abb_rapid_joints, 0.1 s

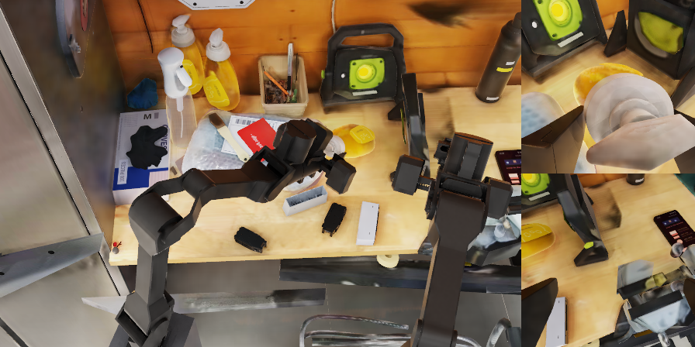R joints -1 71 73 -43 1 0, 357 -240 270, 74 -3 -67, -4 -100 0, 86. L joints -29 105 61 18 -1 -3, 459 -16 134, 80 -41 -45, -44 -90 4, 48. Camera -312 -100 1175, 53 17 -83, 29 -96 0
T_ROB_R: MoveAbsJ [-1.4,71.3,72.7,-43.4,0.8,0.4], vmax, fine, tool0;
T_ROB_R: g_MoveTo 86.0;
T_ROB_L: MoveAbsJ [-28.7,105.2,60.9,17.7,-1.3,-3.0], vmax, fine, tool0;
T_ROB_L: g_MoveTo 48.1;

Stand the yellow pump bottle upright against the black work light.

T_ROB_L: MoveAbsJ [-26.6,105.3,54.9,36.4,6.2,-1.1], vmax, fine, tool0;
T_ROB_L: g_MoveTo 42.5;
